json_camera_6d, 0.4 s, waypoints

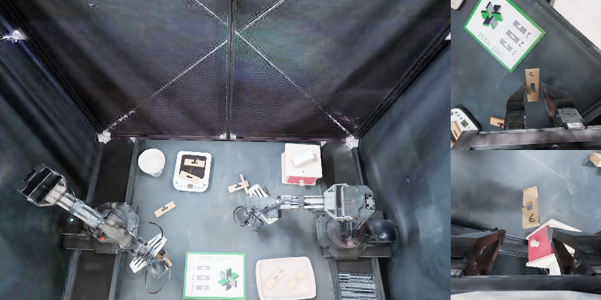R 191 210 1172, 46 15 87, -46 -80 38, 57. L -235 413 1109, 37 58 72, -70 69 -20, 28. Camera 1257, 1 -43 -90
{"right": {"position": [0.191, 0.210, 1.172], "rotation": [-0.759, 0.577, 0.302, -0.457, -0.803, 0.383], "gripper": 0.057}, "left": {"position": [-0.235, 0.413, 1.109], "rotation": [0.614, 0.433, -0.660, -0.698, 0.688, -0.198], "gripper": 0.028}}

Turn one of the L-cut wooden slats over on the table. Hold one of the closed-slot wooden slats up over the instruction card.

{"right": {"position": [0.197, 0.209, 1.208], "rotation": [-0.479, 0.775, 0.412, -0.742, -0.608, 0.282], "gripper": 0.058}, "left": {"position": [-0.235, 0.413, 1.109], "rotation": [0.614, 0.433, -0.660, -0.698, 0.688, -0.198], "gripper": 0.000}}
